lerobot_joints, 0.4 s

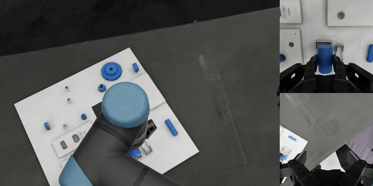R joints -204 -118 116 -89 -91 17, 325 -254 320, 1 -2 -100, -66 -75 0, 85. L joints -224 -81 127 -135 -90 -60, 410 46 66, 0 1 -100, 28 -96 0, 31. Camera 239 64 777, 39 -10 -91, -24 -97 0
{"right_j1.pos": -204.5, "right_j2.pos": -117.8, "right_j3.pos": 115.5, "right_j4.pos": -88.6, "right_j5.pos": -90.8, "right_j6.pos": 17.3, "right_grip.pos": 100, "left_j1.pos": -223.6, "left_j2.pos": -81.4, "left_j3.pos": 126.9, "left_j4.pos": -135.2, "left_j5.pos": -89.7, "left_j6.pos": -60.1, "left_grip.pos": 36}

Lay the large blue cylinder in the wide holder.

{"right_j1.pos": -204.5, "right_j2.pos": -117.8, "right_j3.pos": 115.5, "right_j4.pos": -88.6, "right_j5.pos": -90.8, "right_j6.pos": 17.3, "right_grip.pos": 100, "left_j1.pos": -223.3, "left_j2.pos": -81.0, "left_j3.pos": 127.7, "left_j4.pos": -136.5, "left_j5.pos": -89.6, "left_j6.pos": -59.8, "left_grip.pos": 0}
